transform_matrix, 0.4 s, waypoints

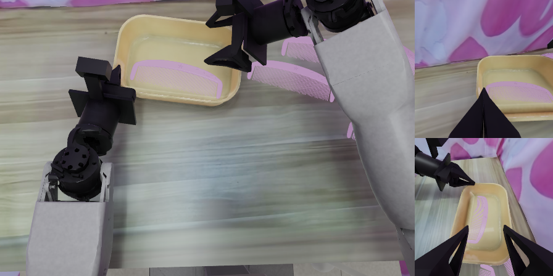R 545 58 122, 5 77 -64, 100 -9 -3, 68. L 508 230 79, 90 -15 -41, -17 -99 -1, 0. Camera 287 100 624, 17 -5 -98, -3 -100 5
right matrix: 0.085 0.995 0.050 0.545 0.632 -0.093 0.769 0.058 0.770 -0.034 -0.637 0.122; gripper: 0.068
left matrix: 0.402 -0.169 0.900 0.508 -0.074 -0.986 -0.152 0.230 0.912 -0.006 -0.409 0.079; gripper: 0.000

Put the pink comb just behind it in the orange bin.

right matrix: 0.178 0.976 0.128 0.533 0.683 -0.216 0.698 -0.087 0.709 -0.037 -0.705 0.081
